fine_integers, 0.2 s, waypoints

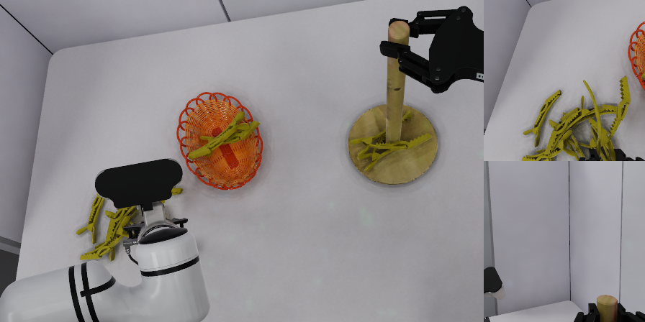R 467 -46 322, 39 91 -9, 92 -40 0, 22. L 331 309 75, 34 41 -85, 20 -91 -36, 23. Camera 144 -12 863, 33 22 -92, 2 -97 -22
46654,-4630,32174,-15775,-10406,-14502,2151,33105,30924,7468,-26821,-1745,-5301,2323

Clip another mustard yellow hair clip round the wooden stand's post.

46687,-4639,32168,-15741,-10403,-14518,0,33278,31130,9485,-26742,-1609,-5221,1012
